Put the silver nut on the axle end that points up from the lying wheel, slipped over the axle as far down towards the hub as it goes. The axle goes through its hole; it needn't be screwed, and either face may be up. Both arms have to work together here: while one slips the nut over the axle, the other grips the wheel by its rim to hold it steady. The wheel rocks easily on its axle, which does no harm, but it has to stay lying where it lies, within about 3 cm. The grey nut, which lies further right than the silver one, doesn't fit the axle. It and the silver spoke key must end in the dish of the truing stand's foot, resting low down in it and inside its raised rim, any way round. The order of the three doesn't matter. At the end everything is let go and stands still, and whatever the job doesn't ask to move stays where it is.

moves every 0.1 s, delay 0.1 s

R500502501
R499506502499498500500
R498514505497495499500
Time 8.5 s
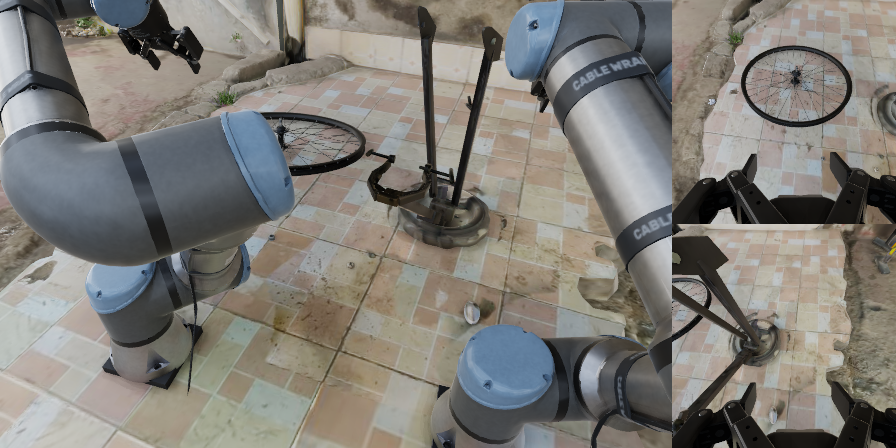C540 R598589426510587548597502475088 L418590474512588547597499477087

R496524508496491499500
R494535511494487499500
R493545512493483499500
R492554513491479499500
R491563513491475499500
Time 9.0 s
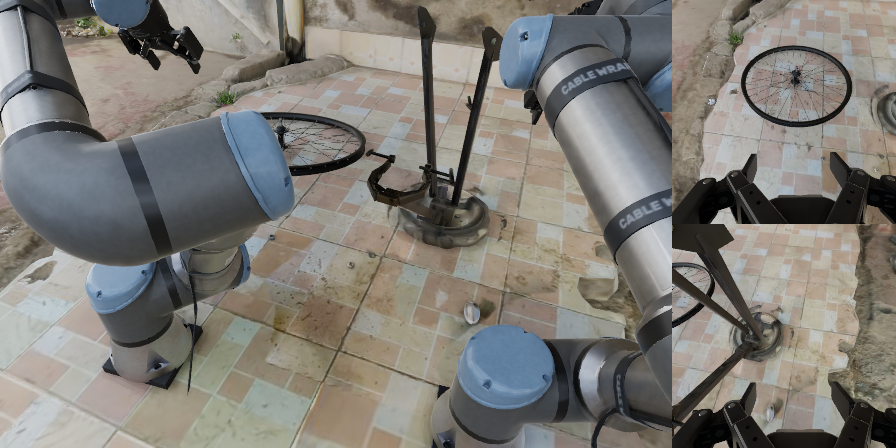C540 R596597429507589545599500485088 L418590474512588547597499477087

R490571512490472499500
R489578510490469500500
R488584507491467501500
R488588503492465503500
R487591498493464504500
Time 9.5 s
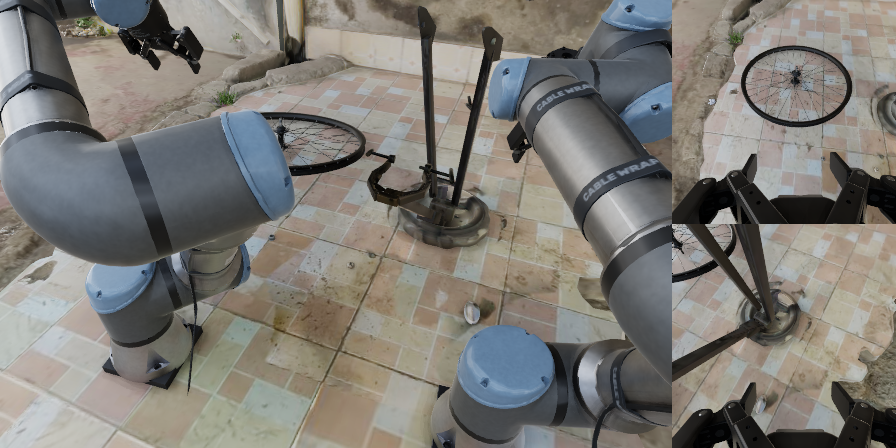C540 R593618432495593536599499514088 L418590474512588547597499477087

R486592493495463505500
R485592487497462507500
R484590481499462508500
R483587476501462509500
R481583472503463510500
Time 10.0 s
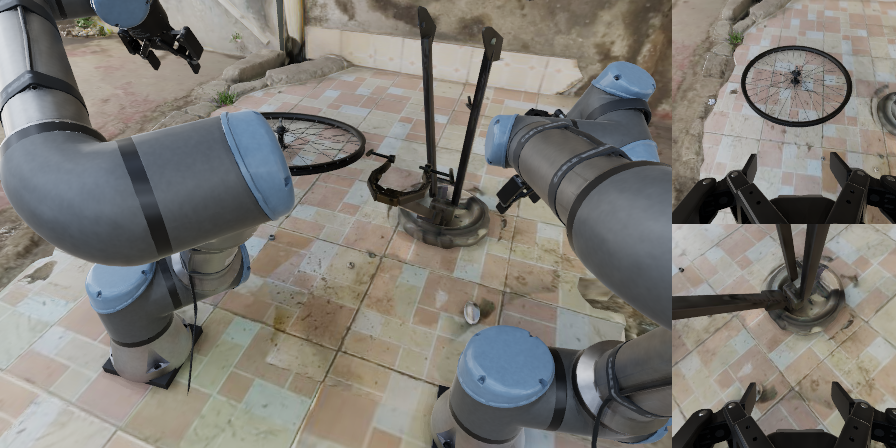C540 R589645430478594526586506551088 L418590474512588547597499477087

R480578468505464511500
R479571465507466512500
R478565463509468512500
R477558462511471512500
R477551462512473512500
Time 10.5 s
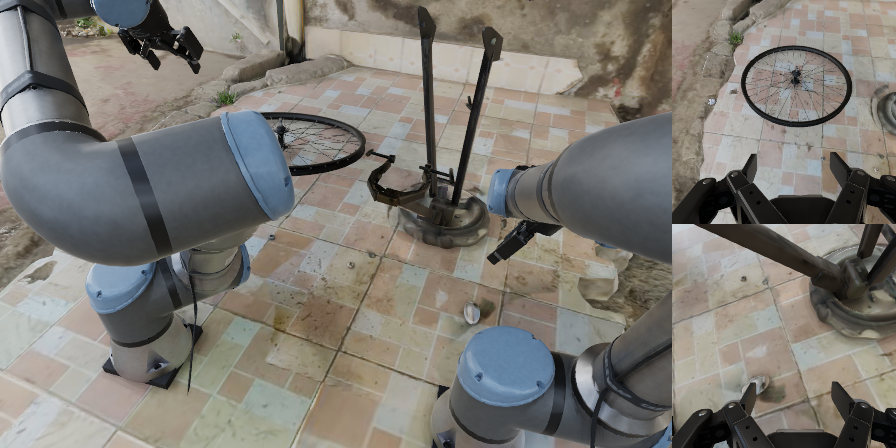C540 R583668420459589519561511579088 L418590474512588547597499477087

R477544463513476511500
R478537465513479510500
R479530468512481509500
R481524472511484508500
R483519476510487507500
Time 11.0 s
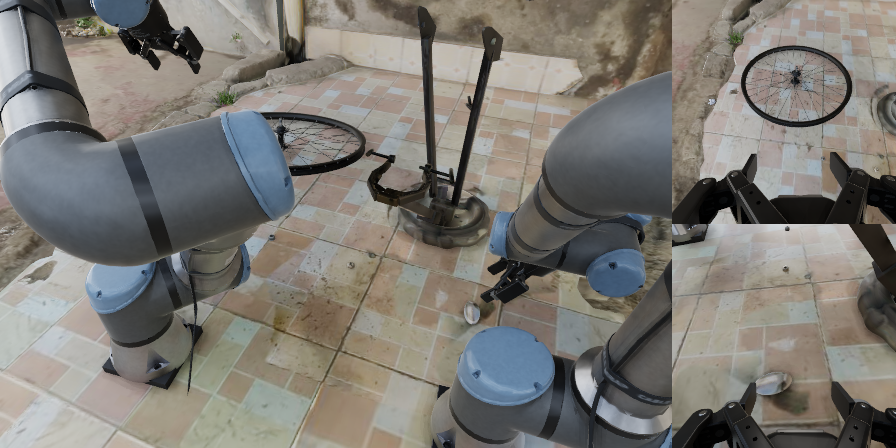C540 R577681410445582517538506592088 L418590474512588547597499477087

R487514481508490506500
R490510486506493504500
R494506491504496503500
R496503495502498502500
R498502497
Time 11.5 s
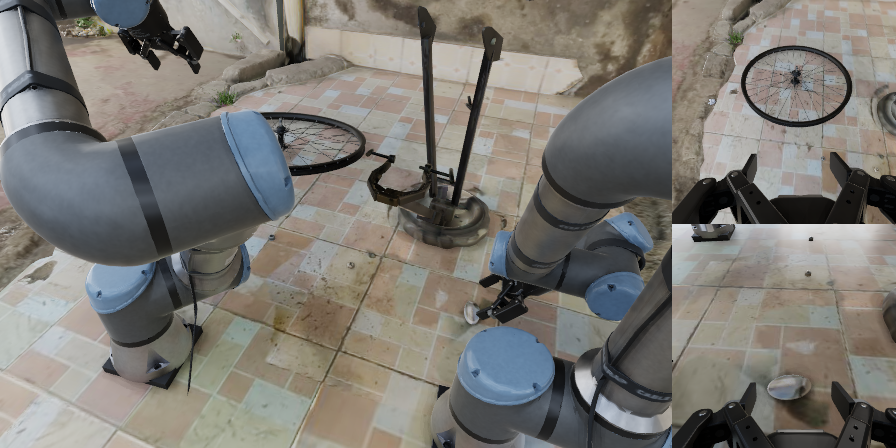C540 R573685404439577518529501596088 L418590474512588547597499477087

hold
hold
hold
hold
hold
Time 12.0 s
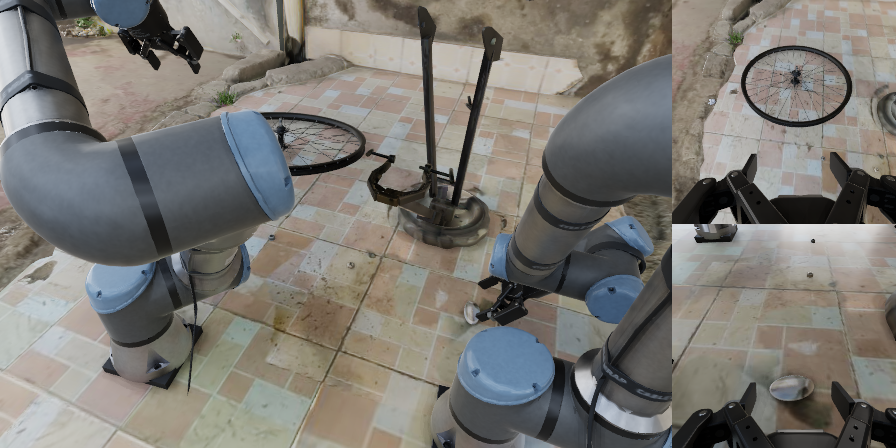C540 R573686404438576518528500596088 L418590474512588547597499477087

hold
L502503502500502500500
L509511507499507501500
L520524514498515502500
L536541522497525504500
L553559527496535506500
L573578528495545507500
L593595523494553509500
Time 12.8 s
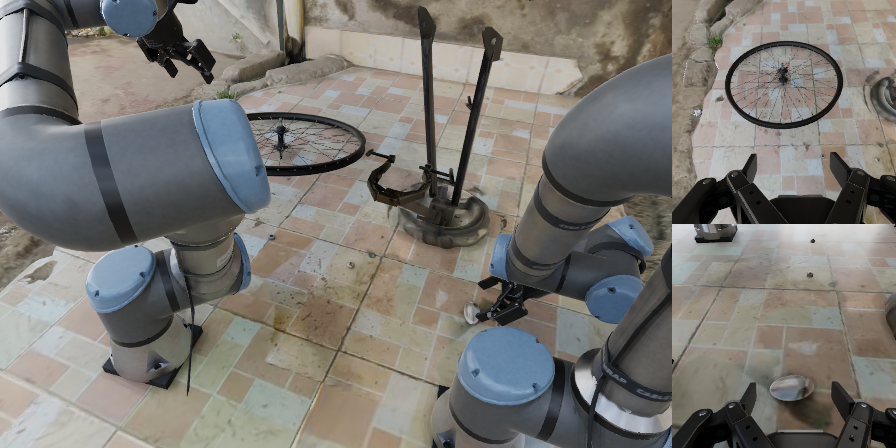C540 R573686403438576518528500596088 L426598479518589542591501459087

L578579516495543507500
L592590505496548508500
L605600490496552508500
L586581488497542506500
L599594472497548507500
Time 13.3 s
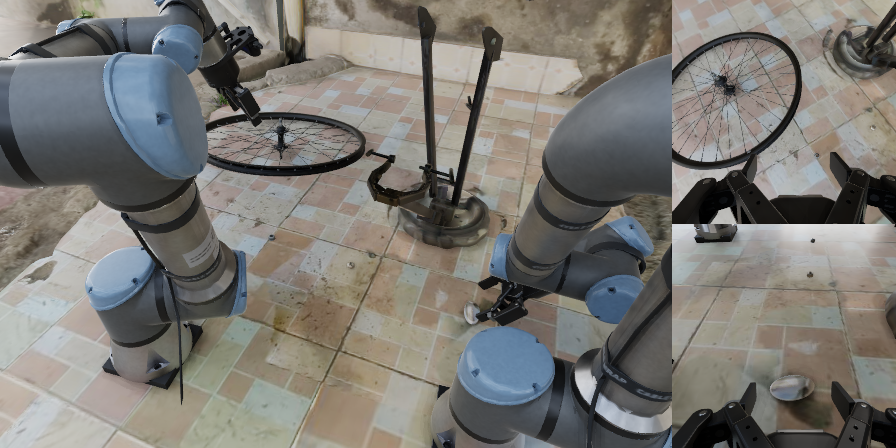C540 R573686403438576518528500596088 L452624484528593526560504420087

L572570474498536505500
L584584458498543506500
L592595440497549506500
L575579447498540505500
L578587431498545505500
